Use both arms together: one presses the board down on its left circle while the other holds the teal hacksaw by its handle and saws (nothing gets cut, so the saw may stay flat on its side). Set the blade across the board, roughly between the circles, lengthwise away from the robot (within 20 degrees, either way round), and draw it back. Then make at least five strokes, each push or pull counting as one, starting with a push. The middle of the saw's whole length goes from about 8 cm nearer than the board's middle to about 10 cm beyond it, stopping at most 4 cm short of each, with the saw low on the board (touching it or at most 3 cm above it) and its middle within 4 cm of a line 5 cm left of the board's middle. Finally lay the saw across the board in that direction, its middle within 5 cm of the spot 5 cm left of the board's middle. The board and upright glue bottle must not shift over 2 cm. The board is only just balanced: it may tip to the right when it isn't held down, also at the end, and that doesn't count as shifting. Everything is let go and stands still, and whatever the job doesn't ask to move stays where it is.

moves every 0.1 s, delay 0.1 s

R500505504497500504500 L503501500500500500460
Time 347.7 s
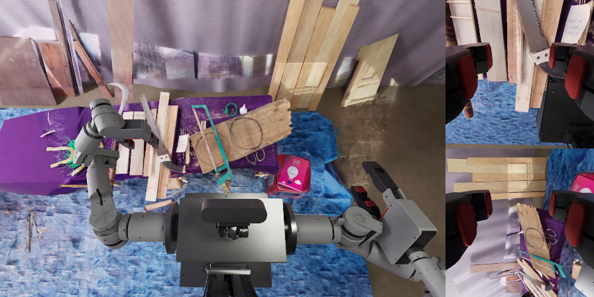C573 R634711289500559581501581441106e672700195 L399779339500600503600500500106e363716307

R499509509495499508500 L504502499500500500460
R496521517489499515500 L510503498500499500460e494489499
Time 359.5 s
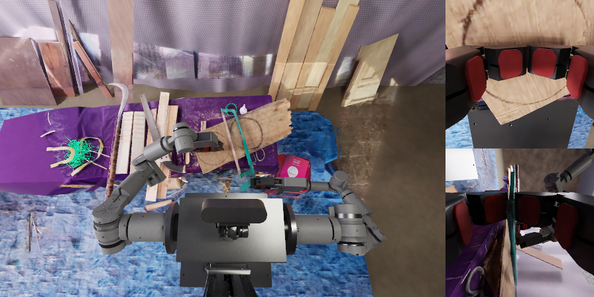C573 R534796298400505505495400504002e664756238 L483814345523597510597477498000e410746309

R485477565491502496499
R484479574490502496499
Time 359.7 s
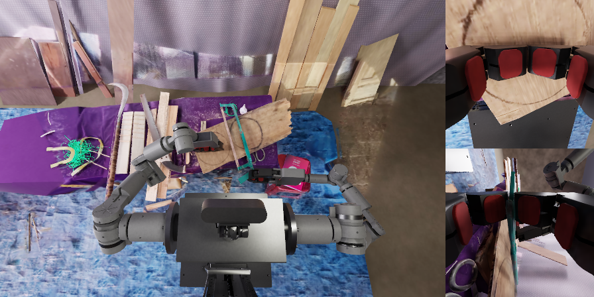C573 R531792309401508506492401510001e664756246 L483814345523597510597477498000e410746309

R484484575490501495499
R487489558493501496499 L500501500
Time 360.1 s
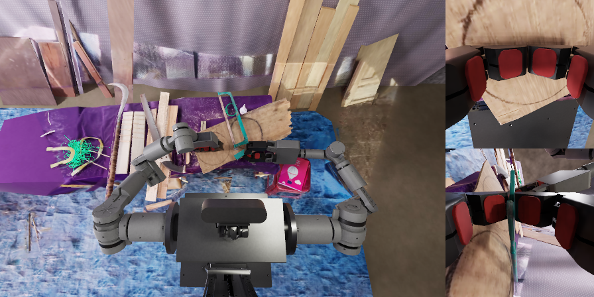C573 R525785337401515507487404524001e660754267 L483814345523597510597477499000e410746309

R506502475504500502499
R513510448509500503499
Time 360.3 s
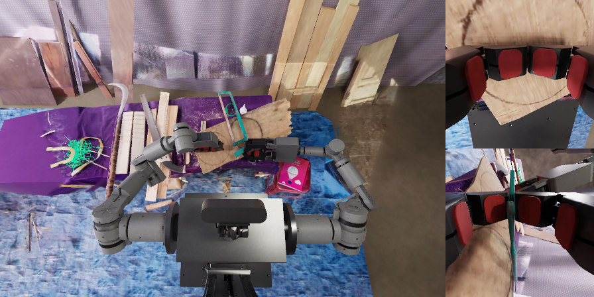C573 R526785337401515508487404523001e660754267 L483814345523597510597477498000e410746309

R516515432510500504499
R518521429511500504499
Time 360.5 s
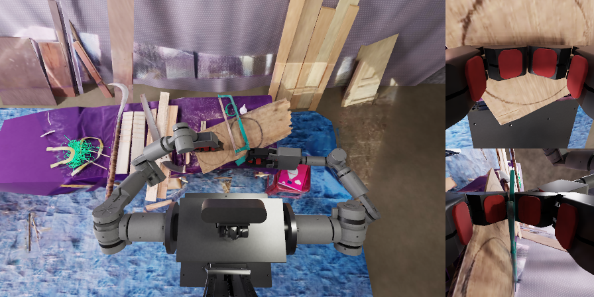C573 R529789320401511508490402515001e664755252 L483814345523597510597477498000e410746309

R517524429510500504499
R513521445507499503499
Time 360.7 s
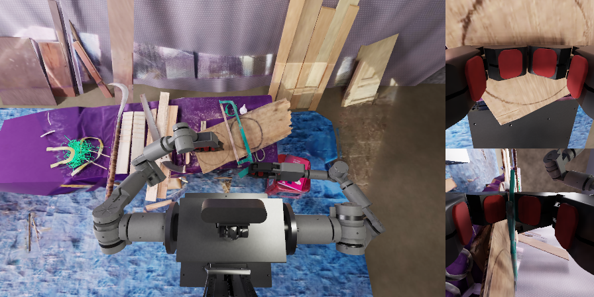C573 R533794305401507509493400506001e665755241 L483814345523597510597477498000e410746309

R509517461504500502499
R501501496500501500499
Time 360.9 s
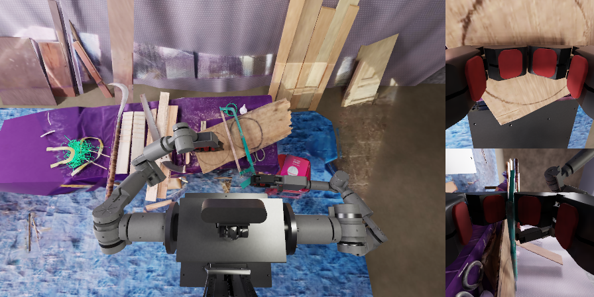C573 R535797297401505509495400503001e665755235 L483814345523597510597477498000e410746309

R494489522497500499499 L500501500
R489481549493501498500
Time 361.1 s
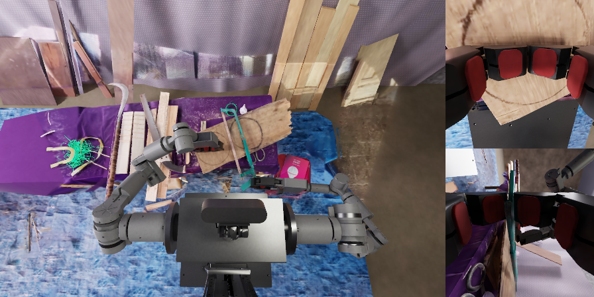C573 R534796298401506509495400504001e665755235 L483814345523597510597477498000e410746309

R485478564491501496500
R484480572490502495500
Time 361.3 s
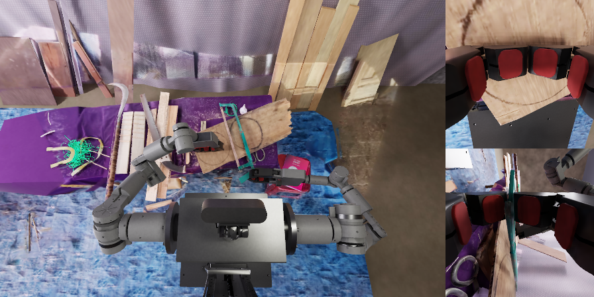C573 R530790314401509509492401512001e665755246 L483815345523597510597477498000e410746309

R483483573490502495500
R486489558492501496500
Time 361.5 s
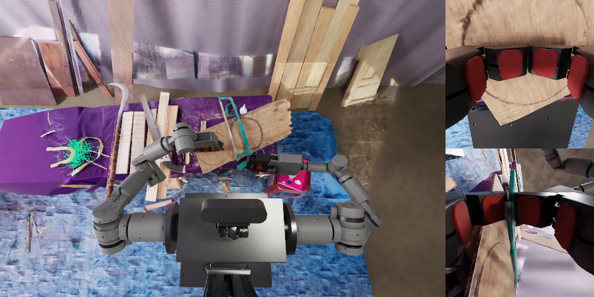C573 R527787329401514510488403520001e663754258 L483815345523597510597477498000e410746309

R490493542494500497500 Le504503498
R495497520 Le504503498
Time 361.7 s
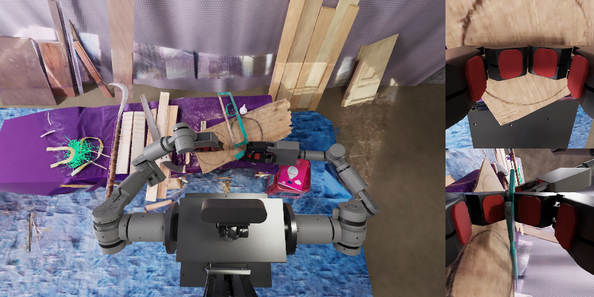C573 R525785337402516510487404525001e661754266 L483815345523597510597477498000e410747308

R498498505
R500500500
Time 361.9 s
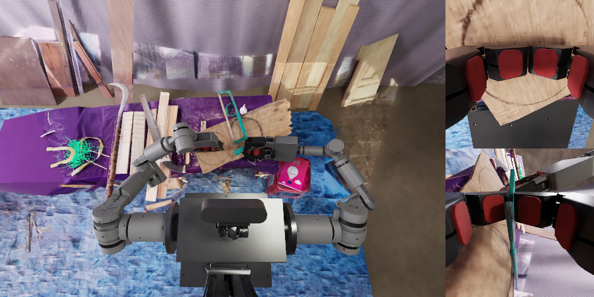C573 R524785341402517510486404526001e660753270 L483815345523597510597477498000e411747308

hold
hold
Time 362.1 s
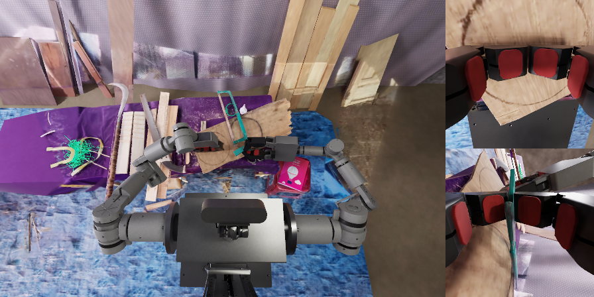C573 R524785341402517510486404526001e660753269 L483815345523597510597477498000e411747308

R500501493501501500500
R499501487502501501500
R499503476504501501500
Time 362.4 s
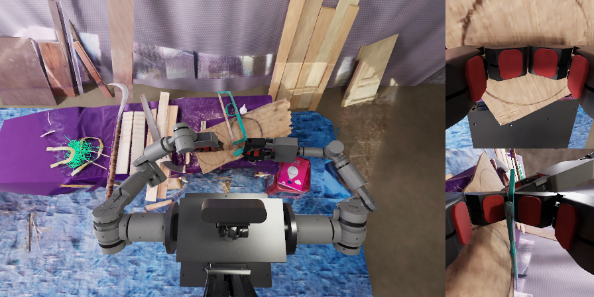C573 R524786338402517510486404524001e661753266 L483815345523597510597477498000e411747308

R499504468505502501500
R500510462507502500500
